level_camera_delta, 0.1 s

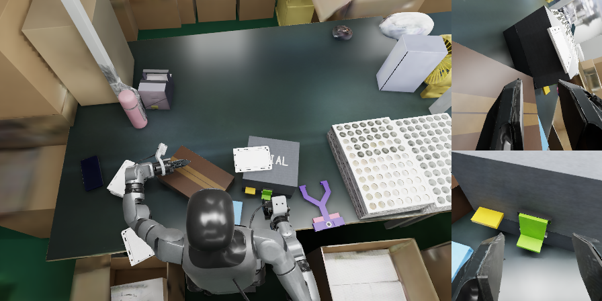R 152 1001 325, -14 48 87, 99 0 15, 56. L -175 955 465, 90 26 36, 40 -83 -40, 29. Camera 1120, -2 88 47, 100 2 0

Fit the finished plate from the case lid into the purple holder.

R496501503497503500501 L511491511500500496499
